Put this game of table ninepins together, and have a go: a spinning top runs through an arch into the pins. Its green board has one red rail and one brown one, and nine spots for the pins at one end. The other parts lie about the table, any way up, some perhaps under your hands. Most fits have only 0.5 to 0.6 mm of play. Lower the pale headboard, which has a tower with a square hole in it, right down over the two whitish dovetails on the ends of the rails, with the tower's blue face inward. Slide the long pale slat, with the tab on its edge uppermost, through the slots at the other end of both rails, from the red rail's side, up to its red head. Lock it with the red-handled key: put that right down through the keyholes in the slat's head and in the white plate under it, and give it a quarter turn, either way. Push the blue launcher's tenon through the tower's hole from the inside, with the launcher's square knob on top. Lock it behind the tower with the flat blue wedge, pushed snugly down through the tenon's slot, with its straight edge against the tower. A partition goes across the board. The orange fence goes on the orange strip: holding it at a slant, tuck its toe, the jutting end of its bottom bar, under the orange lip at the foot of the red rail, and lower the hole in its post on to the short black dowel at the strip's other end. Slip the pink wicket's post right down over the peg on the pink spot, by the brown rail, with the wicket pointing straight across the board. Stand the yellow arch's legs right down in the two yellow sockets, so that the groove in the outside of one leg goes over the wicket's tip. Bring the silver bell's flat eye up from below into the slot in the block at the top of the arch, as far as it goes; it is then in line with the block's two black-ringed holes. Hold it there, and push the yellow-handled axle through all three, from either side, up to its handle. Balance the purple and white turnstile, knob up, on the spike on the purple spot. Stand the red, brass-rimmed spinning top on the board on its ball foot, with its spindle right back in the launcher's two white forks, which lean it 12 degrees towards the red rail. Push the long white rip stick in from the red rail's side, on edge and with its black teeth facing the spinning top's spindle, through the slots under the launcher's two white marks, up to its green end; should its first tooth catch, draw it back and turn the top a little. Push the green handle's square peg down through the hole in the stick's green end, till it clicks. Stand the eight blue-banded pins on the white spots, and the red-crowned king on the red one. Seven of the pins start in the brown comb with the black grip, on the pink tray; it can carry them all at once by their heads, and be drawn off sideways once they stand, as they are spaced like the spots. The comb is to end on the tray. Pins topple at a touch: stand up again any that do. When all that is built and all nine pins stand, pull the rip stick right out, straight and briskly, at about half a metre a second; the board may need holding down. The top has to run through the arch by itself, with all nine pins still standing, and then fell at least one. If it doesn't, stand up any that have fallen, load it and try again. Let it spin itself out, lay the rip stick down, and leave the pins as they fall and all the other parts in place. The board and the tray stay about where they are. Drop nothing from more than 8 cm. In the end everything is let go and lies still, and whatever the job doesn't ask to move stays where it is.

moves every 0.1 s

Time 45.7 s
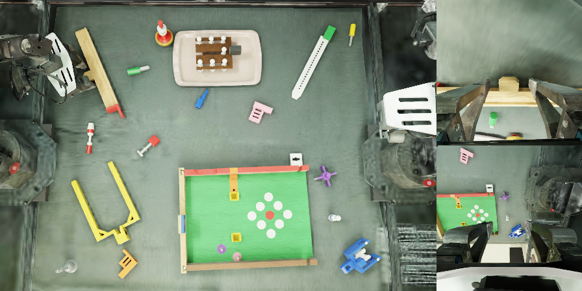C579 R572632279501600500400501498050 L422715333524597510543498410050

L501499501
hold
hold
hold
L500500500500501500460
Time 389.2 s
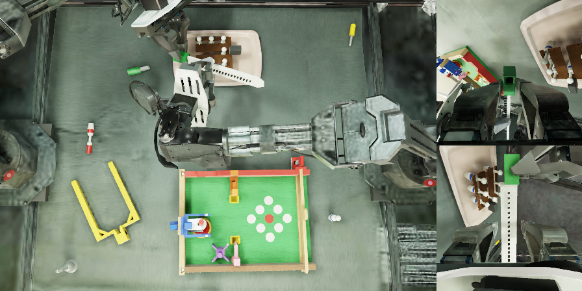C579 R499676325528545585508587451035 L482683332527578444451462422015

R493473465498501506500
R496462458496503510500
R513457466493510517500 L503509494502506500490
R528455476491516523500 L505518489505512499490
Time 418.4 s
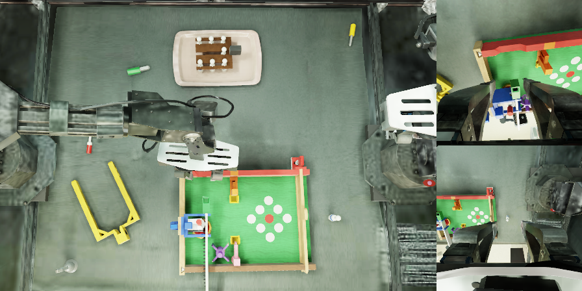C579 R573633279500600500400500499035 L492691271507597475401509511035

L488494563505518488500
L486497561506519488500
L482499559507519488500
L479501558508519489500
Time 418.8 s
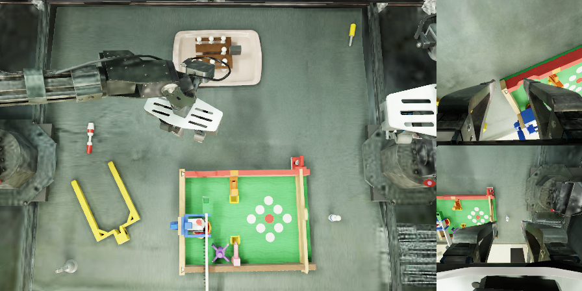C579 R573633279500600500400500499035 L486691293514597480409521537035

L475502557509520490500
L472503556510520490500
L468505554511521491500
L466506552511521492500
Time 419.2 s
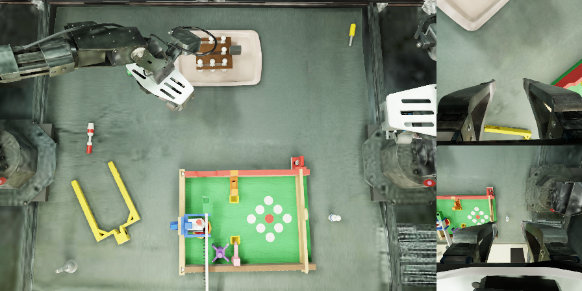C579 R573633279500600500400500499035 L475694313520597487426523563035

L462508549512522493500
L459510546512522494500
L456512543513522495500
L455514540514522496500
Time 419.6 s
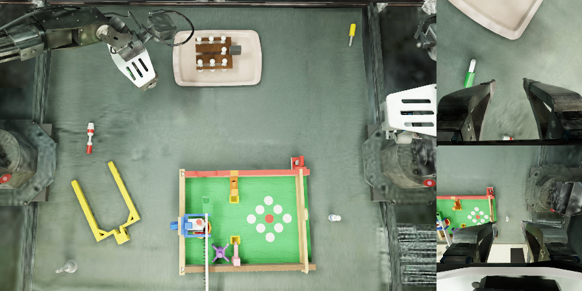C579 R573633279500600500400500499035 L460698329524597496450515585035

L455517534514521498500
L456520529513521499500
L475524520510516499500
L493527513507510498500
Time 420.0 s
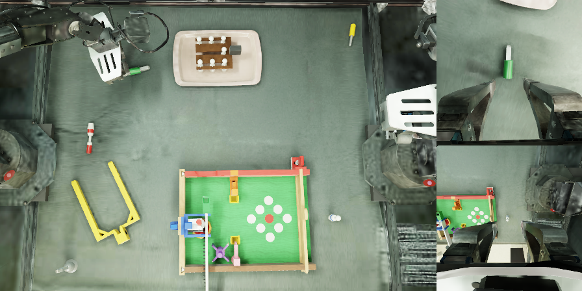C579 R573633279500600500400500499035 L447705339525597505473502596035

L503519505503504499500
L503511500
L502505499
L502503498
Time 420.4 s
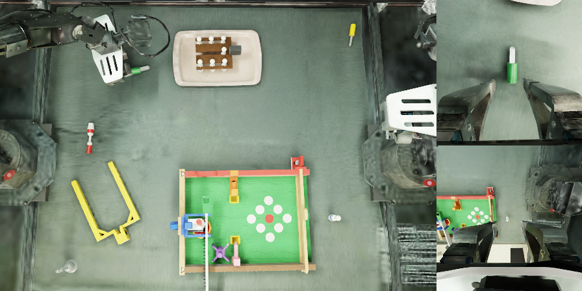C579 R573633279500600500400500499035 L448708340525597507475500597035

L502503498
L502502498
L501502499
L501501499
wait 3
L502506498500501500500
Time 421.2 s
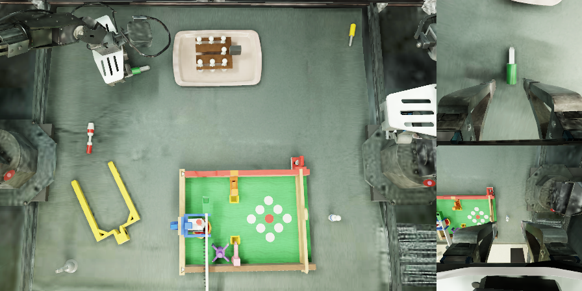C579 R573633279500600500400500499035 L448709340525597506475500597035

L502509497
L502509496500502500500
L501508498
L500508499
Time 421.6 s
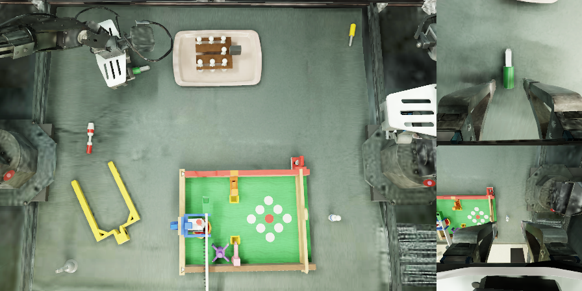C579 R573633279500600500400500499035 L449712339526596506476500597035

L500508500
L500508501
L500508501
L500508501
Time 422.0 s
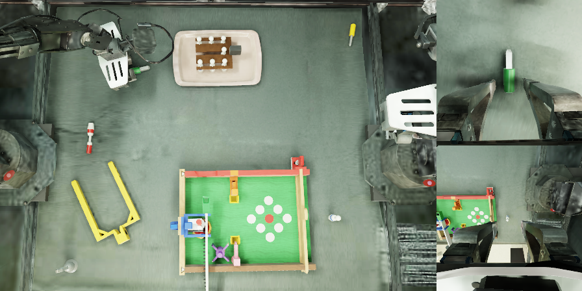C579 R573633279500600500400500499035 L449714339526596506477500597035

L500505501
L500502500
hold
hold
hold
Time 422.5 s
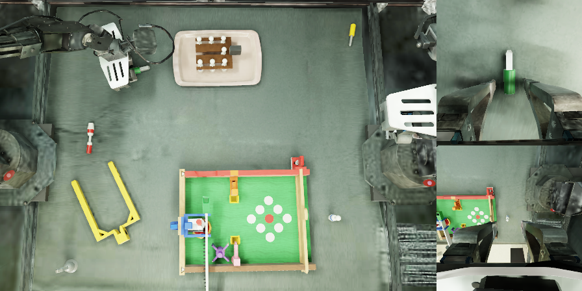C579 R573633279500600500400500499035 L449715340526597506477500597035

L500500500500499499464
L500500500500499499464
L499500500500500500478
L499500500500500500487
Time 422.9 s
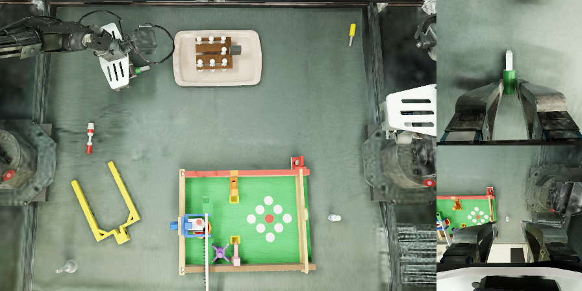C579 R573633279500600500400500499035 L450715340526596506476501597013

L499500500500500500487
L499500500500500500487
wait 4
L504481502501499499490
L509462504501499497490
L517465497495494497490
L524477488489489498490
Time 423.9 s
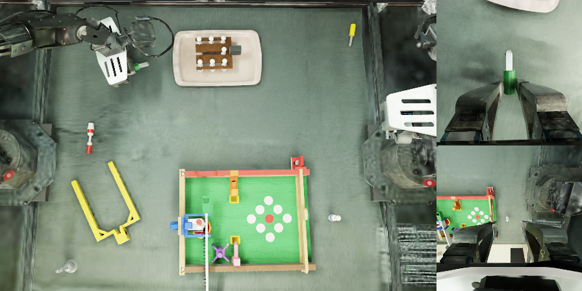C579 R573633279500600500400500499035 L451708338527596503472505596013

L527486480486486499490
L529489478485486499490
L529489477484486499490
L530489476484486500490
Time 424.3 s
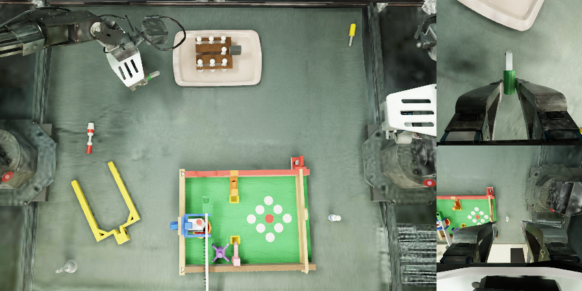C579 R573633279500600500400500499035 L459705329527595488455524586013

L530488475484486500490
L530489473483486501490
L529488472483487502490
L529487471483488502490
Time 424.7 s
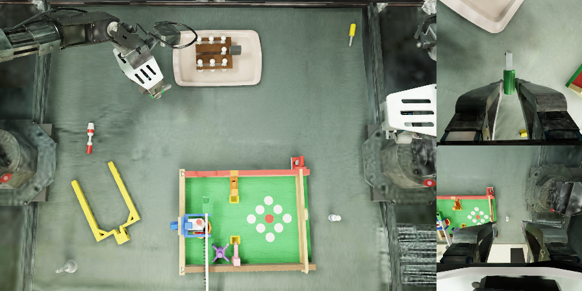C579 R573633279500600500400500499035 L467703318528592472440539570013

L529487470483488503490
L529486470482488504490
L528485468482489505490
L527484468482490505490
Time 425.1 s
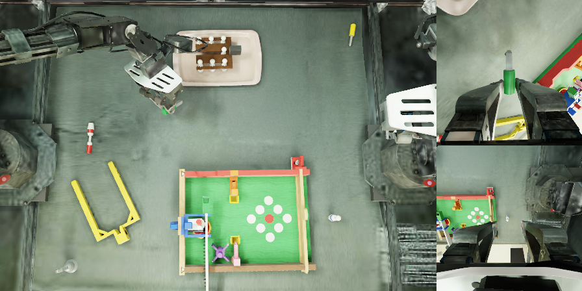C579 R573633279500600500400500499035 L475700307527586456428548550013

L526484467482491506490
L525483466482491507490
L524482466483492507490
L523481465483493508490
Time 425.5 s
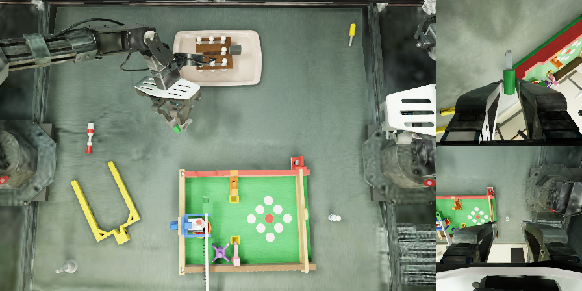C579 R573633279500600500400500499035 L482696294525577441418549530013

L522480465482493509490
L522480465482493509490
L520479465482495510490
L519479465482496510490
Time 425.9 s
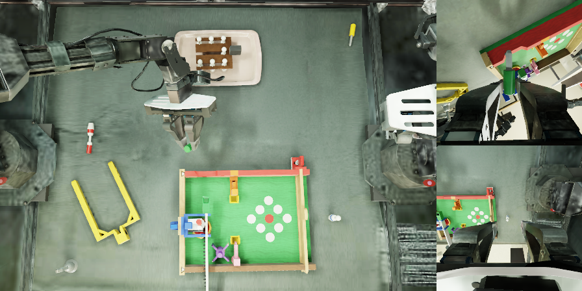C579 R573633279500600500400500499035 L487691282521565426410542512013

L517478465483497511490
L516477465483497512490
L515477465483498512490
L514478466483499512490
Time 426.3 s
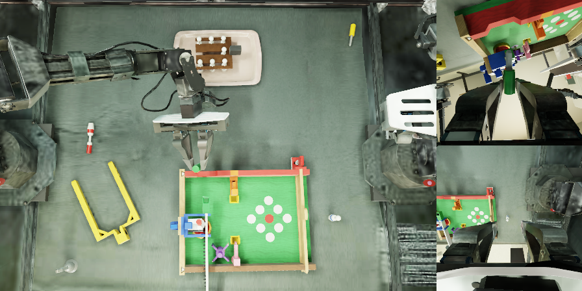C579 R573633279500600500400500499035 L492685269514550415404527500013

L512478467483500513490
L511479469484500513490
L508483479489501508490
L508486481491501507490
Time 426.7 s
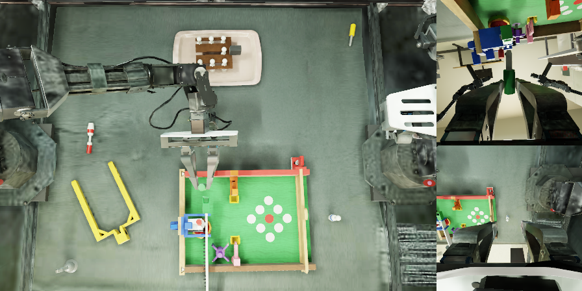C579 R573633279500600500400500499035 L494681260507537407401512497013

L507488482491501508490
L507489482491501508490
L505490486493502505490
L504495493496501502490
